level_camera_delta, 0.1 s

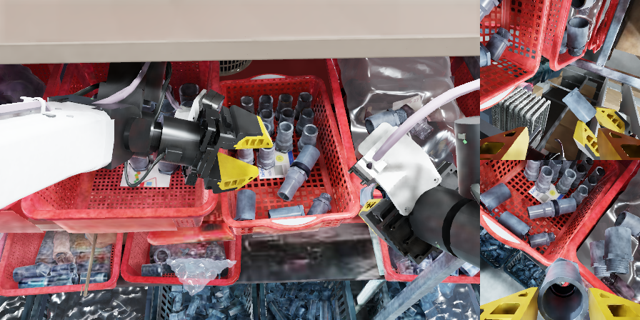R 177 413 240, -20 72 66, 72 -35 60, 33. L 23 431 311, 93 37 6, 34 -90 26, 47. Camera 616, 0 82 58, 100 0 0

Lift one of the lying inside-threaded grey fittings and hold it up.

R521510472493525536489 L515515512546507523506
